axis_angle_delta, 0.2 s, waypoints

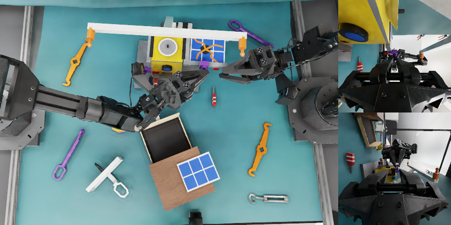R 77 -158 147, -26 97 0, 0 0 100, 35. L 70 -92 162, 58 -82 0, 0 0 100, 8. Camera -150 0 778, 20 -1 -98, -2 -100 0

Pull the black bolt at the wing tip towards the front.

right position: 0.2 0.2 -0.2; rotation: -0.21 0.92 -0.33 1.2; gripper: 3.3
left position: -0.1 0.3 -1.7; rotation: 0.99 -0.12 -0.07 1.6; gripper: 0.0
